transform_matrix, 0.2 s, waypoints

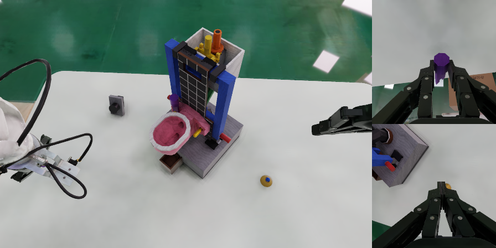R 463 -261 222, 27 36 -89, 1 -93 -37, 0. L 446 424 64, 22 43 -88, -93 37 -5, 20. Camera 238 -3 651, 49 4 -87, 2 -100 -3
right matrix: 0.964 0.009 0.265 0.463 -0.091 -0.928 0.361 -0.261 0.249 -0.372 -0.894 0.222; gripper: 0.000
left matrix: -0.304 -0.927 0.219 0.446 -0.824 0.372 0.428 0.424 -0.479 -0.050 -0.877 0.064; gripper: 0.020

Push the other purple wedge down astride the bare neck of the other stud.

left matrix: -0.265 -0.944 0.196 0.456 -0.896 0.316 0.313 0.390 -0.358 -0.092 -0.929 0.110; gripper: 0.007
